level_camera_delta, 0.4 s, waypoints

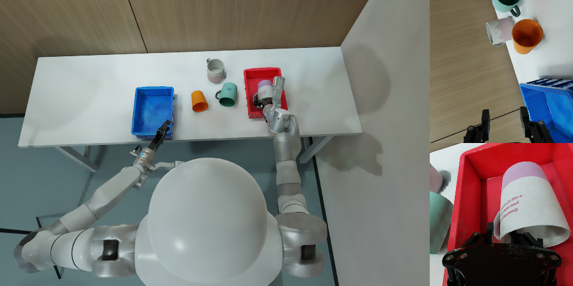R 206 1128 655, -16 64 75, 97 25 -1, 20. L -197 1012 462, 37 25 90, -23 96 -17, 39. Camera 1184, 0 93 36, 100 0 0

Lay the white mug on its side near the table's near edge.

R499499504501500500480 L500500500500500500499
